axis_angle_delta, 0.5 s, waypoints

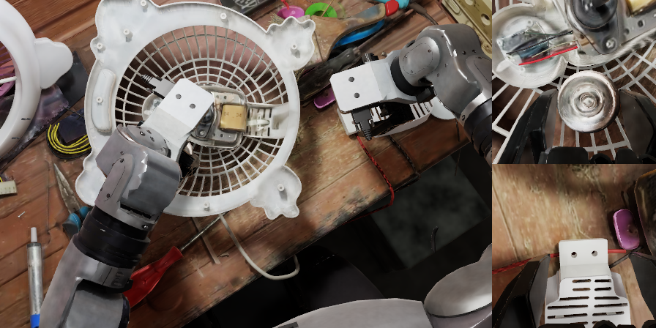R 258 -223 38, 8 37 -93, 99 -11 5, 59. L 295 16 51, 18 -27 -95, -87 -50 -2, 45. Camera 87 9 782, 21 -9 -97, -39 -92 0

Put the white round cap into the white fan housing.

right position: 0.0 0.6 -1.7; rotation: -0.47 0.15 0.87 1.0; gripper: 5.8
left position: 0.1 -0.1 -0.9; rotation: -0.15 0.61 0.78 0.5; gripper: 2.8
